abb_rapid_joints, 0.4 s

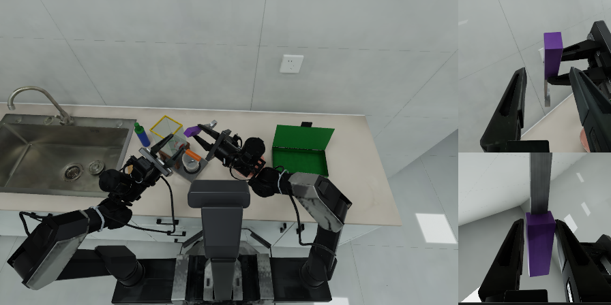R joints 55 103 -72 -47 2 126, 326 72 415, 55 81 20, -50 52 -70, 24. L joints -37 69 -31 -66 -12 22, 271 132 432, 65 -68 33, -59 -73 -34, 39. Camera -95 -14 981, 52 -1 -85, 0 -100 1
T_ROB_R: MoveAbsJ [55.5,103.3,-72.4,-47.4,1.7,125.9], vmax, fine, tool0;
T_ROB_R: g_MoveTo 23.7;
T_ROB_L: MoveAbsJ [-36.6,69.0,-30.5,-65.6,-11.8,22.5], vmax, fine, tool0;
T_ROB_L: g_MoveTo 39.1;

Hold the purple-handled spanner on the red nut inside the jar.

T_ROB_R: MoveAbsJ [56.2,104.6,-73.9,-48.6,2.3,128.3], vmax, fine, tool0;
T_ROB_R: g_MoveTo 0.0;
T_ROB_L: g_MoveTo 40.2;
